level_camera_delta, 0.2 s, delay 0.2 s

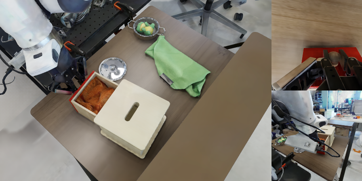R -164 579 294, 29 94 -17, 52 0 86, 24. Camera 629, 0 89 45, 100 0 0

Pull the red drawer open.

R502499499500500500521
